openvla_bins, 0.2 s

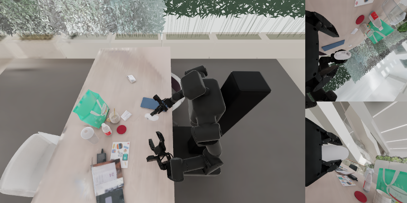R -24 124 1139, -65 42 -64, -42 50 76, 60. L 0 243 1073, -39 -76 52, 48 -65 -59, 108. Camera 1220, 0 -57 -82

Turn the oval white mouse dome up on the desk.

128 128 128 128 128 128 44 133 110 140 147 135 130 255
